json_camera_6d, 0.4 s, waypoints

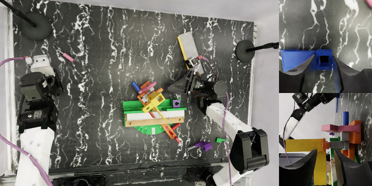R 125 -26 671, -96 -22 -18, -17 -7 98, 32. L -348 -44 641, -32 -59 74, 95 -20 25, 28. Camera 723, 18 6 -98
{"right": {"position": [0.125, -0.026, 0.671], "rotation": [0.226, -0.974, -0.036, -0.165, -0.075, 0.983], "gripper": 0.032}, "left": {"position": [-0.348, -0.044, 0.641], "rotation": [0.004, -0.780, -0.626, 0.947, -0.197, 0.252], "gripper": 0.028}}

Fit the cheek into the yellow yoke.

{"right": {"position": [0.125, -0.026, 0.671], "rotation": [0.224, -0.974, -0.036, -0.163, -0.074, 0.984], "gripper": 0.032}, "left": {"position": [-0.301, 0.032, 0.644], "rotation": [-0.155, -0.719, -0.678, 0.884, -0.407, 0.229], "gripper": 0.000}}
